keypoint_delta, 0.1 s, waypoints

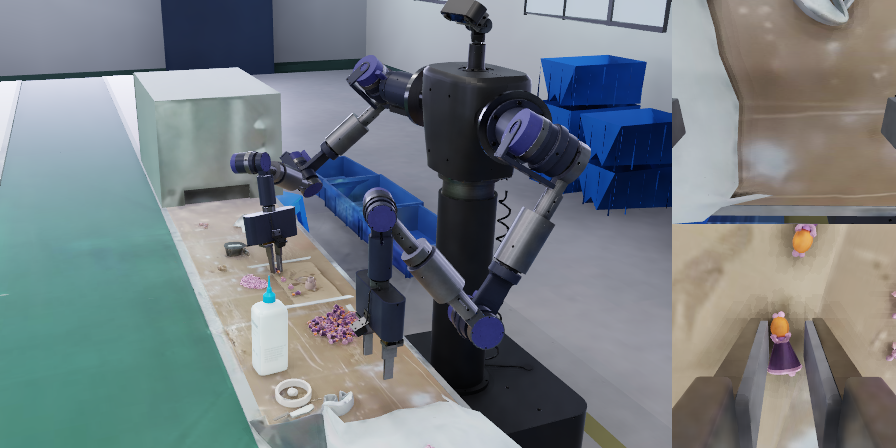R -173 854 1969, 10 98 -14, -81 0 -59, 15. L 84 772 1309, 0 100 1, -36 -1 93, 90. Camera 877, 0 34 94, 100 0 0

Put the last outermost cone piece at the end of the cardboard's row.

R500499500488501491512501509 L500501502501500500500500500
